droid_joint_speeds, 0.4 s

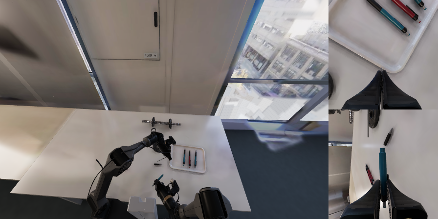R joints 98 100 -25 74 -54 63, 133 8 81, 71 51 -48, -32 -37 -87, 9. L joints -41 122 -94 -26 57 33, 311 -57 78, -9 -36 -93, -86 -45 25, 1. Camera -100 -42 952, 71 4 -71, 6 -100 1

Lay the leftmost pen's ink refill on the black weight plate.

[0.00, 0.00, 0.00, 0.00, 0.00, 0.00, 1.00, 0.15, 0.11, -0.22, 0.26, 0.10, 0.65, 1.00]
